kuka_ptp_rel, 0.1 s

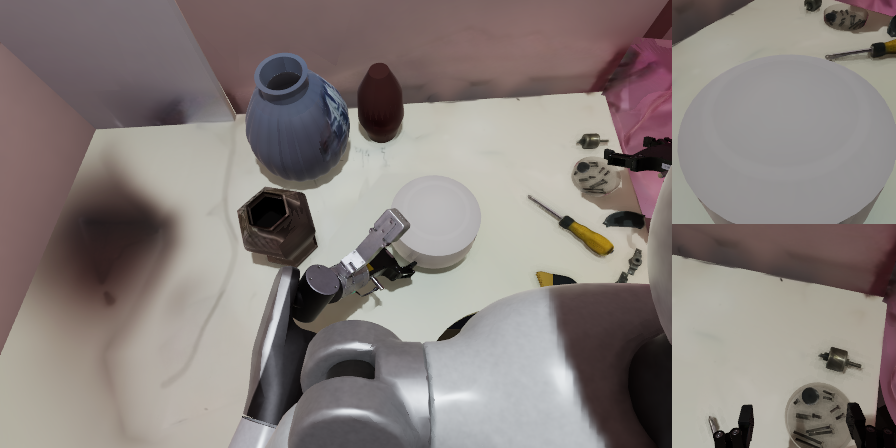R joints -12 60 0 -129 74 46 -24, 431 -249 181, 73 24 -64, 31 -95 0, 69. L joints 41 31 -9 -129 -1 27 -43, 271 175 71, 50 -57 -65, -77 -64 -3, 69. Camera 5 206 844, 39 12 -91, 3 -99 -11

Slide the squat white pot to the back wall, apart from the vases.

L: PTP_REL {A1 -2.43, A2 -0.79, A3 2.18, A4 0.54, A5 0.68, A6 1.07, A7 0.97}
